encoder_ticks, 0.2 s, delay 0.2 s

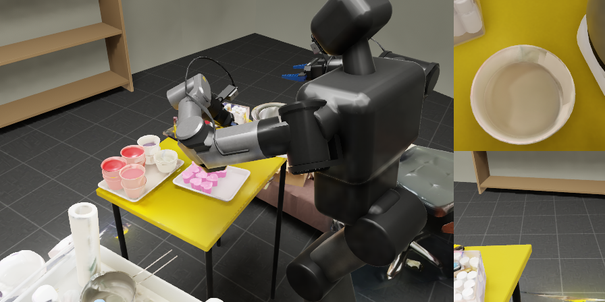R joints -10 -13 -42 -135 123 -77 65, 441 -312 210, 93 26 -26, 26 -96 -3, 101. L joints -65 36 -41 -73 -87 -69 -40, 469 -17 79, 6 -67 -74, -100 -9 0, 92. Camera -439 876 843, 59 -58 -56, -70 -72 0
1933,1903,1568,513,3449,1175,2790,101,1305,2461,1583,1223,1055,1265,1590,92

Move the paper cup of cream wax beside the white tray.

1933,1903,1568,513,3449,1175,2790,101,1293,2443,1584,1259,1067,1259,1619,92
